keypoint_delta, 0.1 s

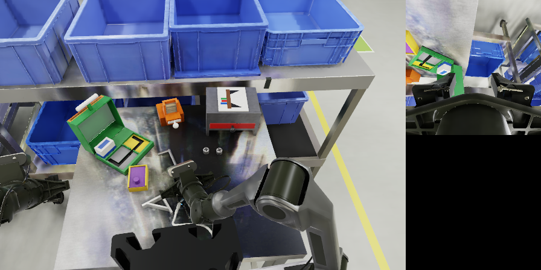R -68 722 461, -35 49 80, -91 0 -40, 7. L -388 578 331, -17 76 62, -97 -1 -26, 63. Camera 739, 0 76 66, 100 0 0

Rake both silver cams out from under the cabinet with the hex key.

R500500500492500498506500504 L501499502505500501496500498
